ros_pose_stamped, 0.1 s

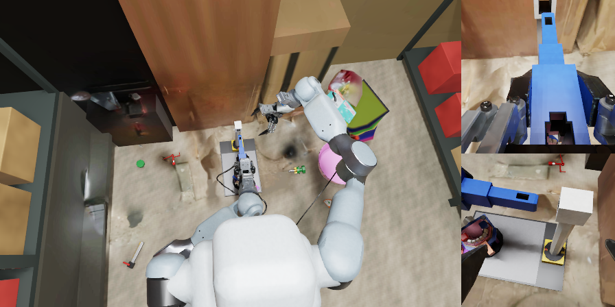R 589 -113 328, -11 67 -73, 98 21 4, 101. L 464 -41 292, 86 -1 -51, -1 -100 0, 34. Camera 51 38 1493, 34 -2 -94, -11 -99 -1
right_pose: {position: {x: 0.5890, y: -0.1134, z: 0.3283}, orientation: {x: -0.580, y: -0.728, z: -0.245, w: 0.271}}
right_gripper: {position: 0.1014}
left_pose: {position: {x: 0.4645, y: -0.0406, z: 0.2924}, orientation: {x: 0.868, y: -0.005, z: 0.497, w: 0.002}}
left_gripper: {position: 0.0340}

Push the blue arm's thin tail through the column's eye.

right_pose: {position: {x: 0.5889, y: -0.1135, z: 0.3283}, orientation: {x: -0.579, y: -0.729, z: -0.245, w: 0.271}}
left_pose: {position: {x: 0.4735, y: -0.0401, z: 0.2916}, orientation: {x: 0.868, y: -0.004, z: 0.496, w: 0.003}}
left_gripper: {position: 0.0198}
